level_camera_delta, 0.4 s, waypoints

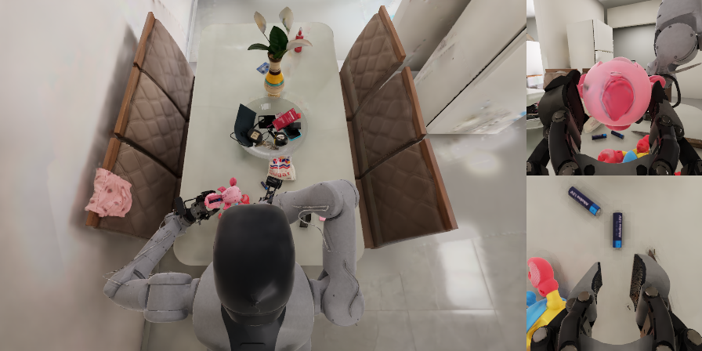R 17 1162 352, 4 86 50, 95 12 -29, 31. L -215 1011 303, 80 -52 31, 36 0 -93, 67. Camera 1237, -1 93 38, 100 1 0

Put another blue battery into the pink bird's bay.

R501511500501503501499 L500500500500500500459
